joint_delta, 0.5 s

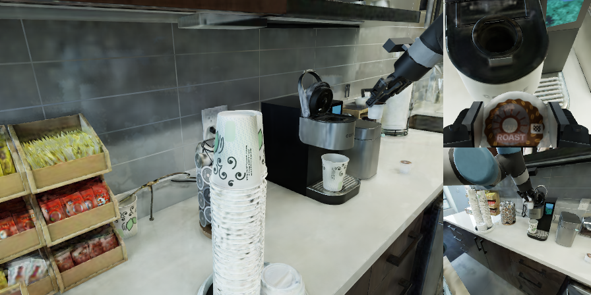R joints -229 -80 81 -122 -63 -37, 620 -335 365, 64 -5 -77, -8 -100 0, 42. Camera 166 507 525, 80 -51 -32, -56 -83 -4

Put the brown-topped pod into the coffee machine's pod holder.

R577622351496458572499
